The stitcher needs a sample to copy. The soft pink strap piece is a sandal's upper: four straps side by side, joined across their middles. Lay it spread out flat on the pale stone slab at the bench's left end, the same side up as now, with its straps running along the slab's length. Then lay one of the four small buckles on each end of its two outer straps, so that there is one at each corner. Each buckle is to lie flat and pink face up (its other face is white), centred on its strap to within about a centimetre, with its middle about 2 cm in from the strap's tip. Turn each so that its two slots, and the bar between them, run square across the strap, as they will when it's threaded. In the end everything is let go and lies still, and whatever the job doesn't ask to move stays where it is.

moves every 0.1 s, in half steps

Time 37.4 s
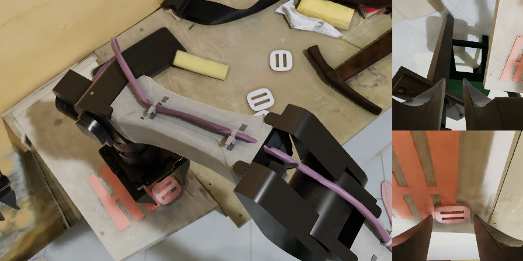C565 R471673304502600499580499560052 L418652292490599512579500562022

hold
hold
hold
hold
R492488505
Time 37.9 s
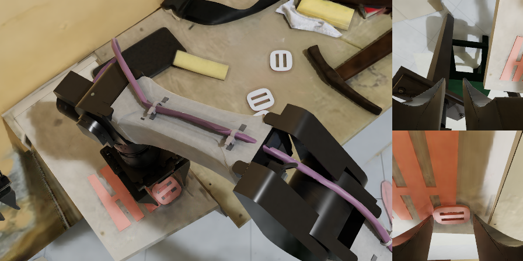C565 R472674304502600499580499560050 L418652292490599512579500562022

R485478510
R481462512
R483464510
R514480523502508500500
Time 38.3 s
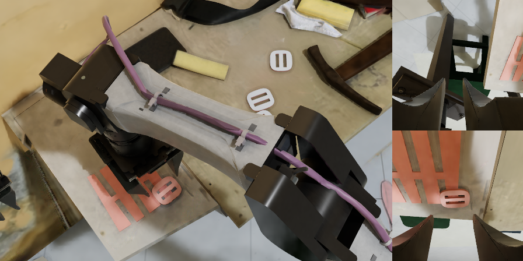C565 R470664305500600500580500560050 L418652292490599512579500562022

R536490541504514502500
R540496534502514500500
R551482553504516504500
R552476563509514507500
